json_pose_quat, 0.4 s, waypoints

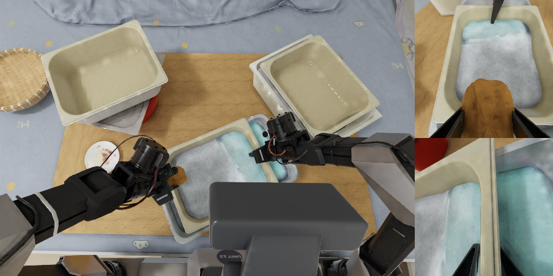R 324 -107 88, 11 44 -89, 37 -85 -37, 16. L 237 151 172, 16 -34 -93, -91 -41 -1, 44. Camera 178 52 763, 29 0 -96, -1 -100 0
{"right": {"position": [0.324, -0.107, 0.088], "rotation": [0.213, -0.957, -0.175, -0.095], "gripper": 0.016}, "left": {"position": [0.237, 0.151, 0.172], "rotation": [0.099, 0.825, -0.532, 0.162], "gripper": 0.044}}

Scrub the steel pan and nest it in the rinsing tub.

{"right": {"position": [0.325, -0.108, 0.129], "rotation": [0.218, -0.956, -0.172, -0.089], "gripper": 0.000}, "left": {"position": [0.218, 0.245, 0.201], "rotation": [0.112, 0.815, -0.541, 0.176], "gripper": 0.028}}
